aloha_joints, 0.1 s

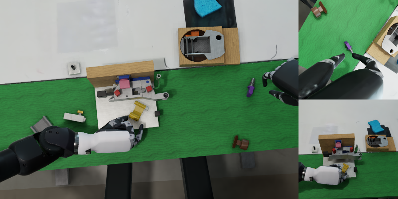R joints -38 -62 24 3 -8 -14 40, 458 -293 141, 2 26 -97, 80 58 17, 16, tips 7 100 171, 8 135 185, -6 94 121, -25 98 124, -43 98 120. L joints -68 51 -101 -5 95 15 35, 396 63 62, 68 -43 -59, -51 -86 3, 38, tips 5 113 164, 5 173 168, 14 113 108, 34 116 106, 51 119 104. Camera 306 23 1218, 13 -1 -99, -5 -100 0
[-1.179, 0.889, -1.771, -0.095, 1.650, 0.257, 0.613, 0.41, 0.005, 0.113, 0.164, 0.005, 0.173, 0.168, 0.014, 0.113, 0.108, 0.034, 0.116, 0.106, 0.051, 0.119, 0.104, -0.661, -1.085, 0.427, 0.052, -0.136, -0.243, 0.702, 0.17, 0.007, 0.100, 0.171, 0.008, 0.135, 0.185, -0.006, 0.094, 0.121, -0.025, 0.098, 0.124, -0.043, 0.098, 0.120]

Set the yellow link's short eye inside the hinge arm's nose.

[-1.162, 0.890, -1.745, -0.085, 1.661, 0.240, 0.622, 0.48, 0.005, 0.113, 0.164, 0.005, 0.173, 0.168, 0.014, 0.113, 0.108, 0.034, 0.116, 0.106, 0.051, 0.119, 0.104, -0.666, -1.085, 0.426, 0.055, -0.132, -0.242, 0.705, 0.23, 0.007, 0.100, 0.171, 0.008, 0.134, 0.185, -0.006, 0.094, 0.121, -0.025, 0.098, 0.124, -0.043, 0.098, 0.120]
